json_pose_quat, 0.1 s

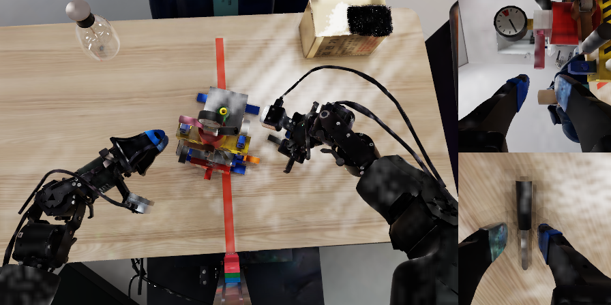R 334 -146 23, 10 22 -97, 88 -47 -2, 27. L 309 104 208, 51 -86 2, 2 -1 -100, 26. Camera 154 1 750, 22 -2 -98, -5 -100 1
{"right": {"position": [0.334, -0.146, 0.023], "rotation": [0.070, -0.852, -0.509, -0.101], "gripper": 0.027}, "left": {"position": [0.309, 0.104, 0.208], "rotation": [0.193, -0.182, 0.678, -0.686], "gripper": 0.026}}

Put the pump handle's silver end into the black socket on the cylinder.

{"right": {"position": [0.335, -0.143, 0.017], "rotation": [0.072, -0.851, -0.510, -0.103], "gripper": 0.028}, "left": {"rotation": [0.194, -0.182, 0.677, -0.686], "gripper": 0.027}}
